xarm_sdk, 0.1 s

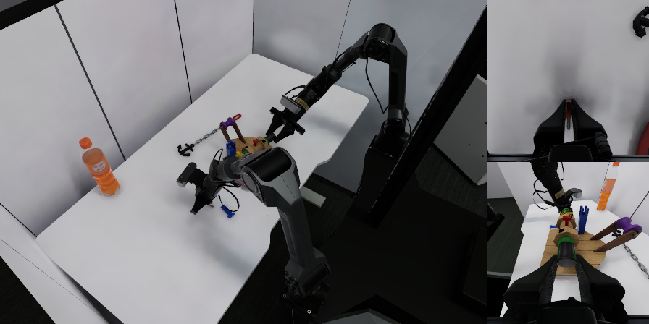R 319 -68 113, 21 88 -43, 97 -23 -1, 30. L 406 222 19, 40 6 -91, 14 -99 0, 8. Camera -38 620 937, 36 -51 -78, -82 -57 0
right.set_servo_cartesian([319.0, -67.9, 112.6, -179.1, -64.4, 75.6])
right.set_gripper_position(254)
left.set_servo_cartesian([405.8, 221.8, 18.9, 179.9, -24.0, 8.2])
left.set_gripper_position(65)

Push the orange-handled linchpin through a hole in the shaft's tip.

right.set_servo_cartesian([318.9, -67.9, 112.7, -179.1, -64.4, 75.6])
right.set_gripper_position(131)
left.set_servo_cartesian([411.8, 233.8, 48.8, 179.6, -23.8, 7.7])
left.set_gripper_position(0)
